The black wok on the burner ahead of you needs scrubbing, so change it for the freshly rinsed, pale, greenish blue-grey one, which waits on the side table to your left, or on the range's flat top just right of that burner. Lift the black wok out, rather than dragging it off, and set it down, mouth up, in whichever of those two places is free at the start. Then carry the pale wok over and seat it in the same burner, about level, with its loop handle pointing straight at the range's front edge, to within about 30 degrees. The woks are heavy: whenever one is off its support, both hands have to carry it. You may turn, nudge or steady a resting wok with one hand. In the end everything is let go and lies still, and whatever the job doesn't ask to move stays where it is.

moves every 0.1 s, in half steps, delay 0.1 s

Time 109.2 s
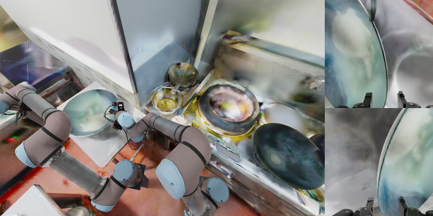C556 R413712377454568557423437512038 L294712387559573534423563499038

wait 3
R494508506 L508510502
R491518508 L516518504
R486526513 L524526507
R482532515 L529530509
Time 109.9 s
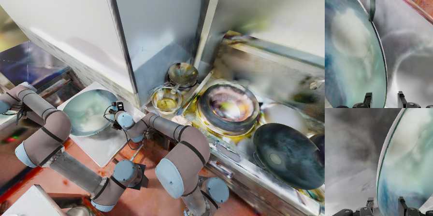C556 R412713377454568557423437512038 L295713387559573534423563499038

R481534517 L531532510
R480536516 L531532510
R484528512 L526526508
R488522509 L519520506
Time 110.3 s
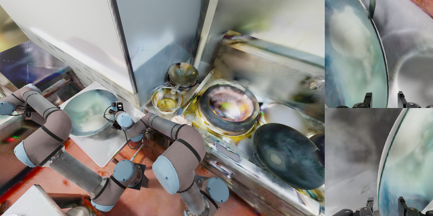C556 R410717379454568557423437512038 L298717388559573534422563499038

R489522508 L518520505
R486522508 L518522505
R486524508 L518524505
R483526509 L519524506
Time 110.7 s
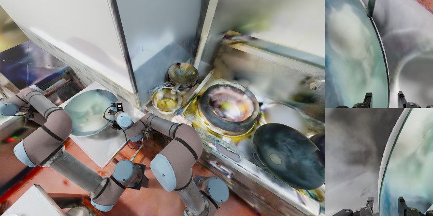C556 R408719380454568557423437512038 L300720389559573534422563499038

R486524508 L518522505
R486524508 L518522505
R487520507 L516520504
R489520508 L514518503
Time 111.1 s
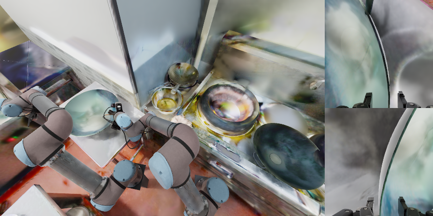C556 R406722381454568557423437512038 L302723389559573534422563499038

R490518506 L513516505
R490516506 L511514504
R491514504 L510512503
R493512505 L510510503
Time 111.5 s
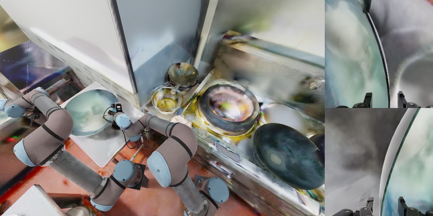C556 R405725382454568557423437512038 L304725390559573534422563499038

R494510503 L510510503
R494510503 L508508502
R495510502 L508508502
R495508502 L506508501
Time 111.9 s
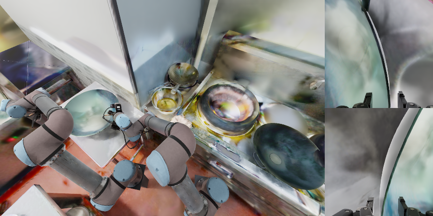C556 R404726383454568557423437512038 L305726390559573534422563499038

R496508503 L506506501
R496508503 L506506501
R496508503 L505506503
R496508503 L505506503
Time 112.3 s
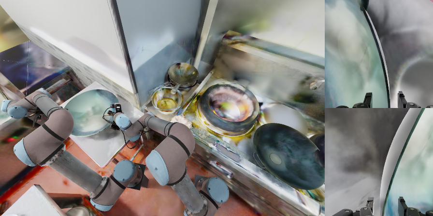C556 R403727383454568557423437512038 L305727390559573534422563499038

R496506503 L505506503
R496506503 L505506503
R496506503 L506506501
R496508503 L506504501
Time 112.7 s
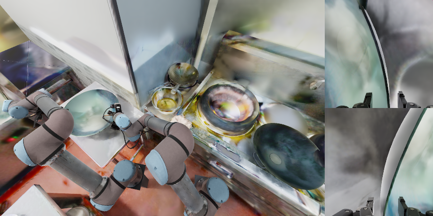C556 R403728383454568557423437512038 L306728390559573534422563499038

R496508503 L506504501
R497506501500500500462 L506502501500500500462
R498504499500500500462 L503502502500500500462
R498502499500500500462 L503500502500500500462
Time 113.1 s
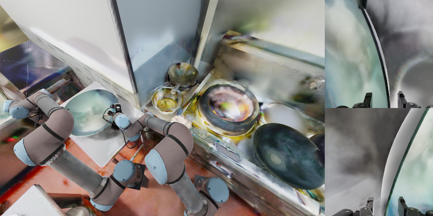C556 R402728384454568557423437512038 L306729391559573534422563499038

hold
R500500500500500500475 L502500501500500500478
R499498497502500501489 L503500499501500498493
R503496495502498501495 L502500501501500498493
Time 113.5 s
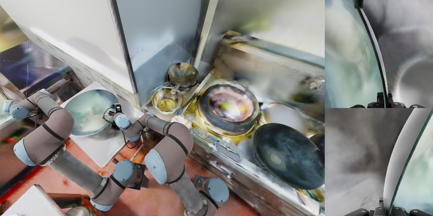C556 R403729384455568557423438513005 L306729391559573534422563499007

R503496495502498501495 L500500500501500498493
R502496497500500500495
R502496497
R501496498
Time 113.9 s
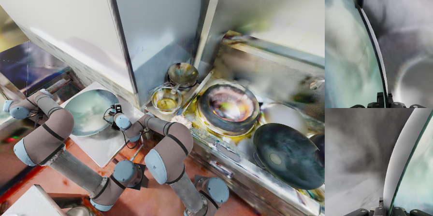C556 R403729384454568558423438512006 L306729391559573534422563500007

R501496498
R501496498
R501496498
R500496500
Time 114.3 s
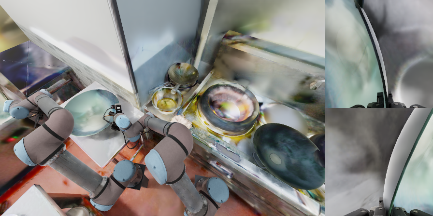C556 R403729383454568557423438512006 L306729391559573534423563500007

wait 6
R502492501 L500494500
R500486500 L503488499
R504472497 L506474497
R506460497502498501495 L508462493
R517438491 L518438485502498501493
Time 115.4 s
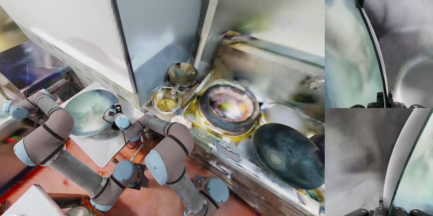C556 R403729383455568557422438513005 L306729390560573534423564499007

R524422486501496503495 L525422475
R538404478501494503495 L539404463500496500493
R551390471501494503495 L551392451500494500493
R563380462502492501495 L565382438500492500493
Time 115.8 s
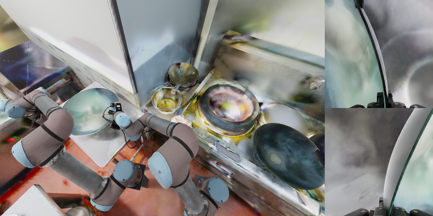C556 R406721381454568557423438512006 L309721388559573535423564499007

R573376456502492501495 L574376429500492500493
R583374450502490501495 L583374418500490500493
R588372446502490501495 L590374413499490502493
R595374441502490501495 L597376405499490502493
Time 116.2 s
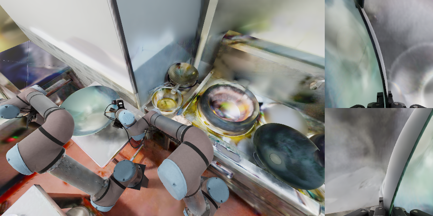C556 R414707376452568555422438509006 L317706380558572537423564496007

R574404454502492501495 L576406426501492503493
R578404452502492501495 L581406422502492501493
R580406451502492501495 L585408419502490501493
R588400446502490501495 L591402411500490500493
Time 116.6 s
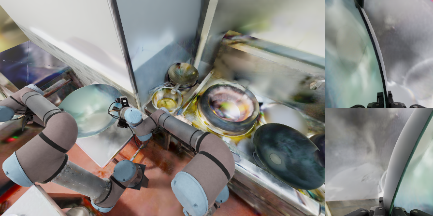C556 R424694370450568553422438506006 L327694370556573539423563493007

R588402446500490500495 L593404412500490500493
R585408447499490502495 L590410413500490500493
R574424454499492502495 L578426427500492500493
R561436461501492503495 L565438438500494500493
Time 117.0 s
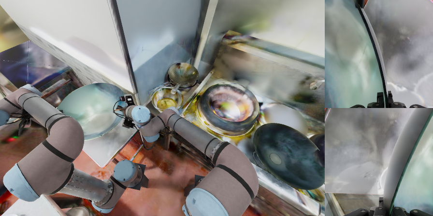C556 R436682363448568551422438503006 L338681358555573541423563490007

R552452469502494501495 L554454452
R544464474 L548466460500496500493
R541472480 L545474465
R539476480 L543480469
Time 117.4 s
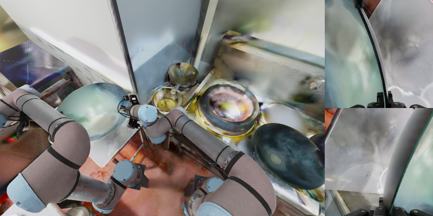C556 R441677360446568550422438501006 L344677353554573542424563488007

R538480482502496501495 L542482471502496501493
R538480482 L542484471
R534482485 L538484473
R532482484 L536484477
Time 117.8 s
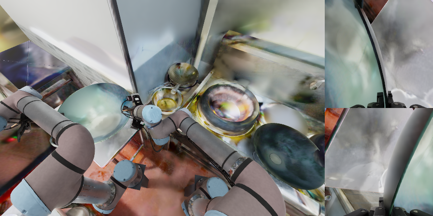C556 R446675357446568550422438500006 L349675349553573543424563487007

R530484487 L533486477500498500493
R528484486500498500495 L532486479
R526486490 L530488480
R524486490500498500495 L529488482500498500493
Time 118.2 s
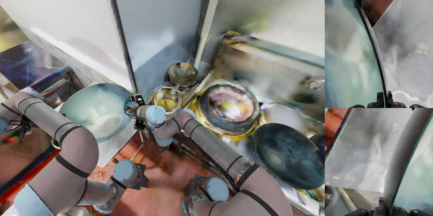C556 R450673356445568549422438499006 L353673347553573544424563487007

R521488491 L526490482
R520488493 L524490486
R518488492501498503495 L521492487
R516490493 L520492488500498500493
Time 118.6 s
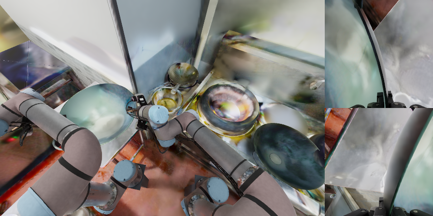C556 R453672354445568549422438499006 L356672345553573544424564486007

R515490494 L518492489
R513490493 L517494491
R512490495 L515494490
R510490494 L514494492
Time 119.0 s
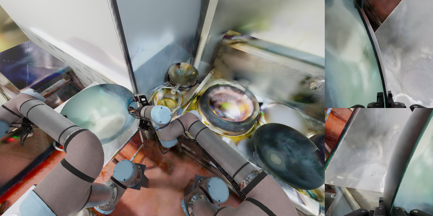C556 R454672354445568548422437499006 L357671344553573544424564486007

R509492496502498501494 L514494492
R509492496 L511496492
R508492498 L511496492
R506492497 L510496494
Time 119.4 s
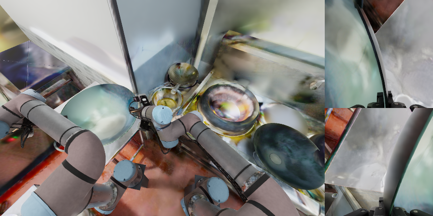C556 R455671353445568548422437499006 L358671343553573544424564486007

R505492498 L510496494
R505492498 L510496494501498503493
R505494498 L510496494
R506494497 L510496494
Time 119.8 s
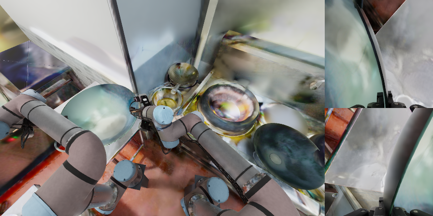C556 R456671353445568548422437498006 L359670342552573545424563485007

R506494497 L510496494
R506494497 L509496496
R506492497 L509496496
R505492496 L507498495
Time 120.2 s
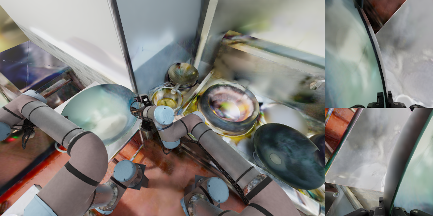C556 R457671352444568548422437498006 L360670342552573545424563485007

R504494497 L507498495
R503494499 L506498497
R500494500 L504498497
R500496500 L504498497
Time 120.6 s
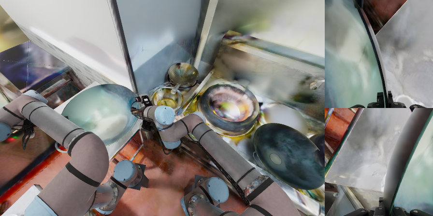C556 R458670352444568548422437498006 L361670341551573545424563485007

R500496500
R500496500
R500496500
R498496499
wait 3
R506494497500498500495 L510498494
R517490494 L520494488498498499493
R526486490500496500494 L529490484
R533486486 L535488478
R537484484 L538486478
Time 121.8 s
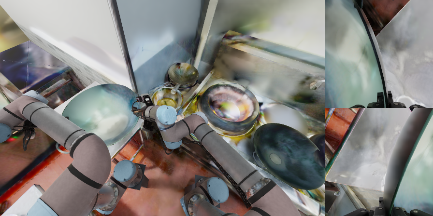C556 R460669352444568548422437498006 L363669340551573545424563485006

R538484485500496500494 L541486477500498500493
R539484483 L541486477
R538484485 L539486476500496500493
R538484485 L540486479
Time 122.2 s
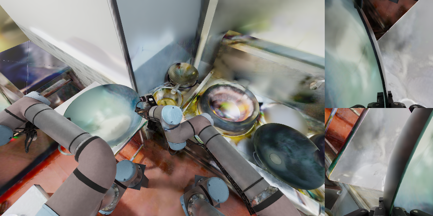C556 R464667350443568547422437496006 L368667337551573546424563484006

R538484485500496500494 L539486480
R539484488 L540486481
R541484489 L542484482
R541484489 L542484482501498498494
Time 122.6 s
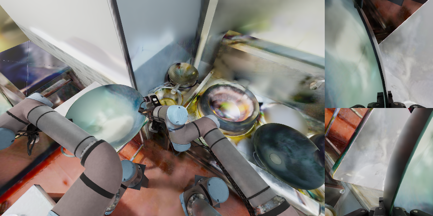C556 R469665348443568546422437495006 L372665334550573546424563483006

R541484489 L544484483
R541486489500498500494 L544484483
R541486489 L544484483500498500494
R543486490 L543486485
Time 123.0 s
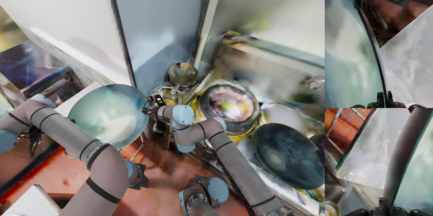C556 R474663347443568546422437495006 L378663332550573547424563483006

R544486491 L544486488
R545486493 L544486491
R545484493 L546484491
R545484493 L545484493
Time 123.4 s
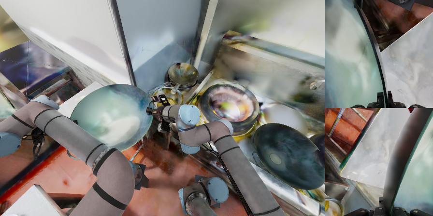C556 R479661346442568546422437494006 L383661330550573547424563482006

R545484493 L545484493
R545484493500498500494 L545484493
R544486495 L545486493500498500494
R546486496 L546486496
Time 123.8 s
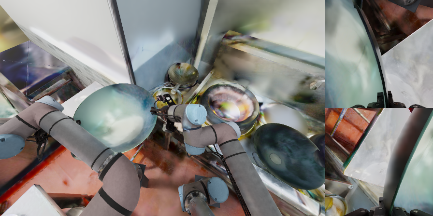C556 R485659345442568546422437494006 L388659329550573547424563482006

R547486499 L546486500
R547486499 L545486505
R547484501 L546484508
R547484501 L545484509500502500494
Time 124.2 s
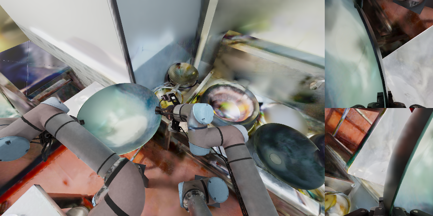C556 R490658345442568545422438494006 L394658329549573547425563481006

R547482501499502502494 L545484509
R547484501 L545486509
R546484503 L545486509
R545484505 L544486511
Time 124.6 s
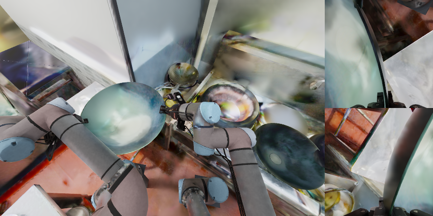C556 R497656345442568545422437494006 L401656330550573547425563482007

R545484505500504500494 L544488516500502500493
R544484507 L543488517
R544484507 L544488520500504500493
R545486509 L544488520
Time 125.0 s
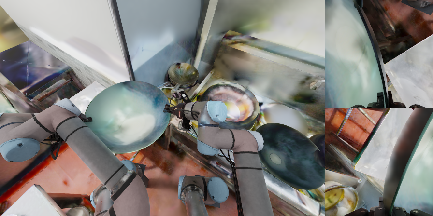C556 R502655345442568546422437495006 L405654331550573546424563482007

R545486509500504500494 L543488522
R545486509 L543488522500504500493
R543486508 L543488522
R543486508 L542488524500504500493
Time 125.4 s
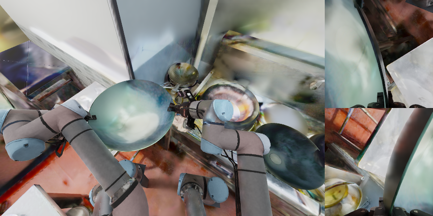C556 R507653346443568547422437496006 L411653333551573546424563483006

R542488510500504500494 L543490526500504500493
R542488510 L543490526503506499493
R542488512 L542490528
R542488512500504500494 L542490528
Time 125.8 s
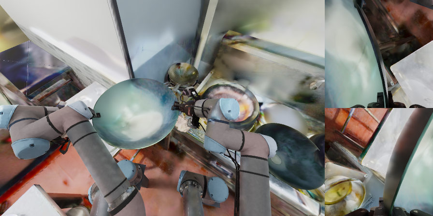C556 R513652347444568548422438497006 L416652336551573545424563484006

R542488512 L542490528500504500493
R542490512499504502494 L541490530
R542490512499504502494 L541490530500504500493
R542490512499504502494 L541492530
